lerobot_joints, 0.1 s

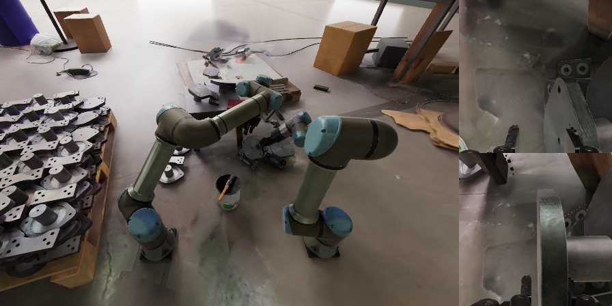R joints 82 -84 122 -130 -49 142, 501 -145 162, 13 64 -76, 54 -68 -49, 29. L joints 40 -49 45 -72 -90 92, 550 -73 238, -16 19 -97, 61 -76 -25, 41. Camera -340 57 954, 71 -1 -71, -2 -100 0
{"right_j1.pos": 81.6, "right_j2.pos": -83.7, "right_j3.pos": 121.6, "right_j4.pos": -130.0, "right_j5.pos": -49.1, "right_j6.pos": 142.1, "right_grip.pos": 33, "left_j1.pos": 39.9, "left_j2.pos": -48.7, "left_j3.pos": 45.3, "left_j4.pos": -72.2, "left_j5.pos": -90.0, "left_j6.pos": 91.7, "left_grip.pos": 47}

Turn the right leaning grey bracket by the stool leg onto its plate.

{"right_j1.pos": 85.8, "right_j2.pos": -86.9, "right_j3.pos": 124.0, "right_j4.pos": -136.8, "right_j5.pos": -54.5, "right_j6.pos": 146.2, "right_grip.pos": 32, "left_j1.pos": 39.9, "left_j2.pos": -48.7, "left_j3.pos": 45.3, "left_j4.pos": -72.2, "left_j5.pos": -90.0, "left_j6.pos": 91.7, "left_grip.pos": 47}
